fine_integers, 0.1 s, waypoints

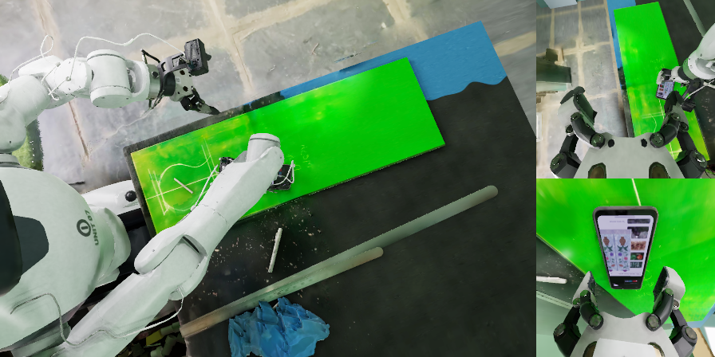R 507 37 38, 0 0 -100, 43 90 0, 105. L 456 244 273, 81 -11 -58, -14 -99 0, 120. Camera 451 -128 1162, 5 13 -99, 94 -34 1
50746,3750,3833,-6912,-30599,18,10471,45554,24427,27333,27290,-1873,14112,12020

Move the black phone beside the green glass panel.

50642,3717,2763,-6909,-30596,-1,10612,45554,24427,27333,27290,-1873,14112,12020
